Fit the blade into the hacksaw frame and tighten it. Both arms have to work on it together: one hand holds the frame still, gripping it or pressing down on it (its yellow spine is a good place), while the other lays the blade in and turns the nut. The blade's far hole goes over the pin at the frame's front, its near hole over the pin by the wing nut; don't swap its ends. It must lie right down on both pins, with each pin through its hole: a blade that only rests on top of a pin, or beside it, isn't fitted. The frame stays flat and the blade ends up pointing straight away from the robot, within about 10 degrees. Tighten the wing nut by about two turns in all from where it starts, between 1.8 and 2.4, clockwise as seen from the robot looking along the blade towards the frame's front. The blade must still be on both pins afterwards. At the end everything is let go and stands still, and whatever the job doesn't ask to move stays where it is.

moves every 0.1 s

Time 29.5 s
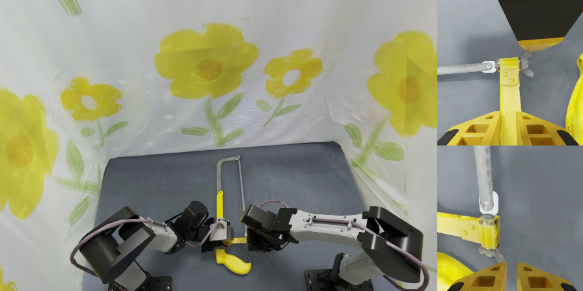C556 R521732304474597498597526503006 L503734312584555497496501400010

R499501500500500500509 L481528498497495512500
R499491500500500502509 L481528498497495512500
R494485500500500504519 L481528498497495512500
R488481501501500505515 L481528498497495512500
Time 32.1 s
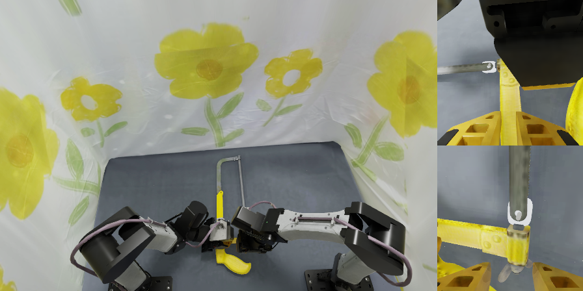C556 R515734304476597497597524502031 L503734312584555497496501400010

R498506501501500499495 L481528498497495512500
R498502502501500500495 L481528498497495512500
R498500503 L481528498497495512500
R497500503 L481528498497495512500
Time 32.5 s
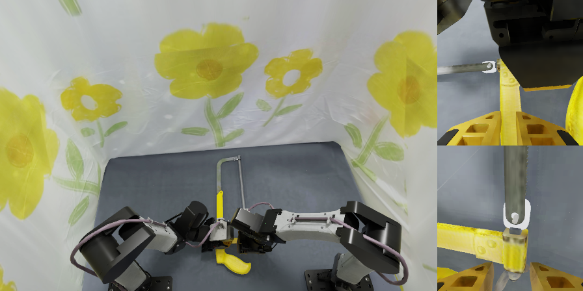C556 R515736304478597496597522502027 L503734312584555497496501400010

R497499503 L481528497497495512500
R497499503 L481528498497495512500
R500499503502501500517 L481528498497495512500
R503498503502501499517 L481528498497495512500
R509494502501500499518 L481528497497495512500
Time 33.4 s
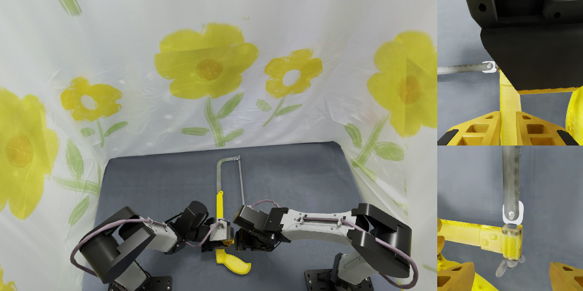C556 R517732305476597500597524501057 L503734312584555497496501400010

R517500496 L481528498497495512500
R513500496 L481528498497495512500
R510501496 L481528498497495512500
R509502496 L481528498497495512500
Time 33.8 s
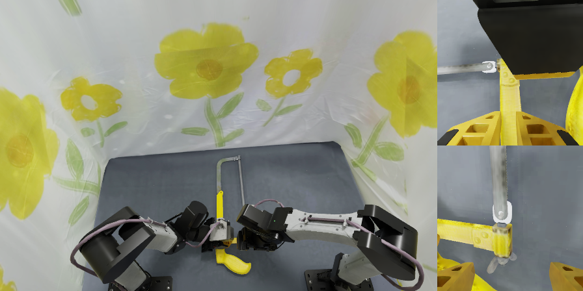C556 R518731306475597500597525502057 L503734312584555497496501400010

R510502495 L481528498497495512500
R509502495 L481528497497495512500
R509502495 L481528498497495512500
R506501496 L481528498497495512500
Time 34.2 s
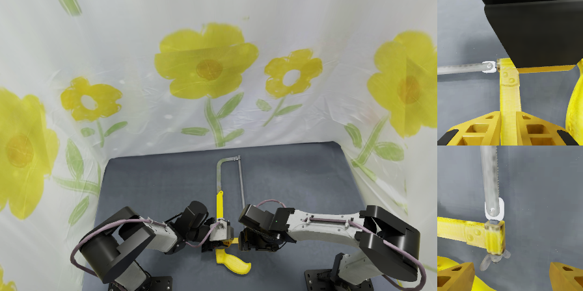C556 R520732305475597499597525502057 L503734312584555497496501400010

R504501497 L481528497497495512500
R503500499 L481528498497495512500
R502500499 L481528497497495512500
L481528497497495512500
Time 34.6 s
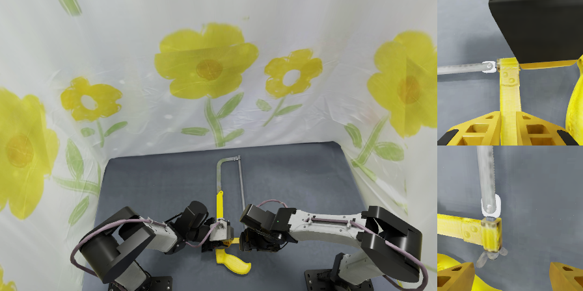C556 R520732305474597498597526503057 L503734312584555497496501400010

L481528498497495512500
L481528498497495512500
R499495500500500501480 L481528498497495512500
R497488500500500503480 L481528498497495512500
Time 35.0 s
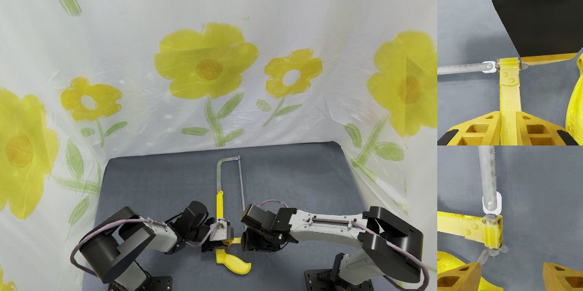C556 R520731304474596497596526503042 L503734312584555497496501400010

R494489500500500502485 L481528497497495512500
R490492502501500502494 L481528498497495512500
R486494502 L481528498497495512500
R483493503 L481528498497495512500
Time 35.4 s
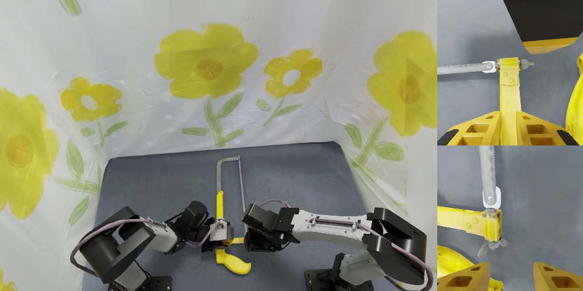C556 R520730304473596497596527503032 L503734312584555497496501400010

R481493503 L481528498497495512500
R484496502 L481528497497495512500
R488497502 L481528498497495512500
R490498502 L481528498497495512500
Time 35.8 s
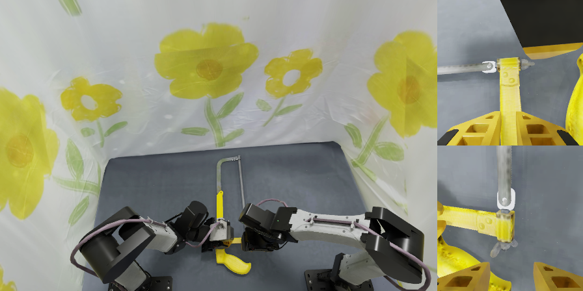C556 R519729304472596498596528503032 L503734312584555497496501400010

R490497502 L481528497497495512500
R490497502 L481528498497495512500
R490497502 L481528498497495512500
R493498502 L481528498497495512500
R496499501 L481528497497495512500
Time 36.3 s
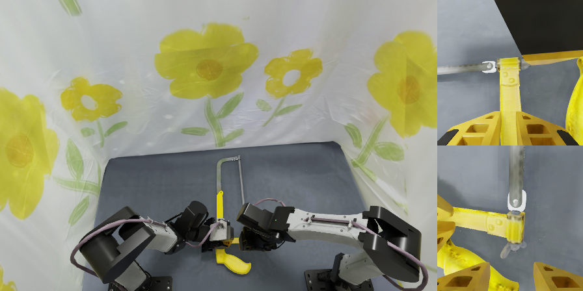C556 R516728304472596498596528503032 L503734312584555497496501400010

R498500501 L481528497497495512500
L481528498497495512500
L481528498497495512500
L481528498497495512500
R497505501500500498500 L481528497497495512500
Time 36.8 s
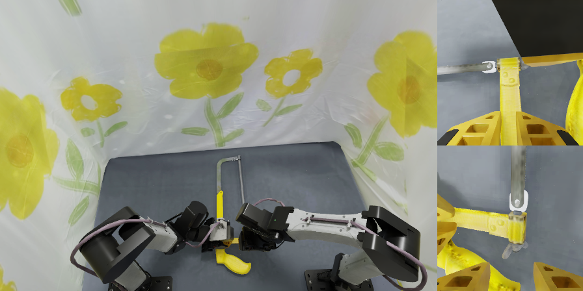C556 R516729305472596497596528502032 L503734312584555497496501400010

R496511500 L481528497497495512500
R496516500501500497500 L481528498497495512500
R497517501501501497500 L481528498497495512500
R499515501501501497500 L481528498497495512500
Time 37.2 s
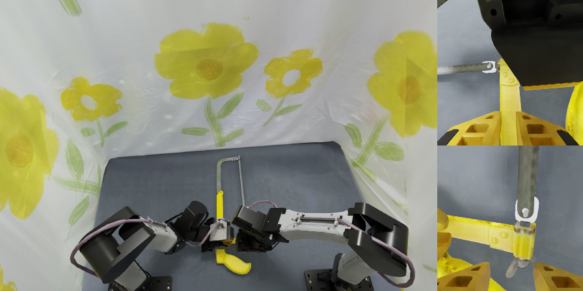C556 R514733304475597497597526503032 L503734312584555497496501400010

R500512501501501497500 L481528497497495512500
R501507501501501498494 L481528497497495512500
R501504501501500499494 L481528498497495512500
L481528498497495512500
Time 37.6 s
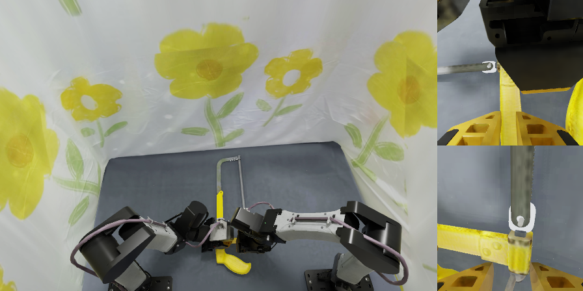C556 R514735304477597497597523502027 L503734312584555497496501400010

L481528498497495512500
L481528498497495512500
L481528498497495512500
R503500501501500499517 L481528498497495512500
R506499501501500498517 L481528498497495512500
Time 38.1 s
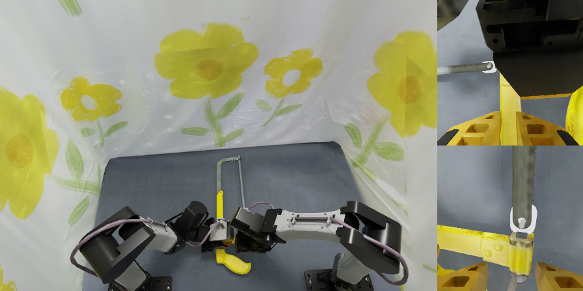C556 R514735305477597498597523502039 L503734312584555497496501400010

R511495500500500499518 L481528498497495512500
R516491500500500499510 L481528497497495512500
R517490500500500501509 L481528498497495512500
R517492500500499502505 L481528497497495512500
